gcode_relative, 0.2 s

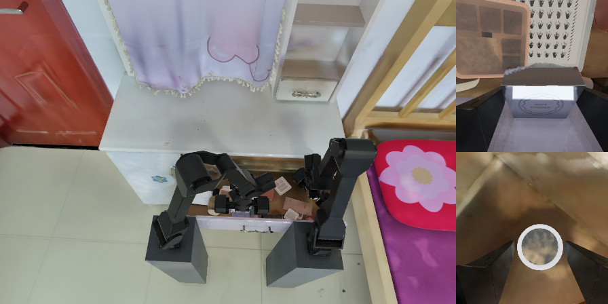R 225 -280 -129, 22 -29 -93, -78 -63 1, 55. L 127 10 -95, 0 1 -100, 1 -100 -1, 72. Camera -193 48 876, 51 2 -86, 4 -100 1

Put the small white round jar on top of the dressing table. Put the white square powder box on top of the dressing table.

T1 G91 G1 X-0.7 Y-0.1 Z0.0 A-0.1 B0.2 C-0.1 S12.9
T2 G91 G1 X0.1 Y0.0 Z0.5 A0.3 B0.1 C-0.1 S31.3
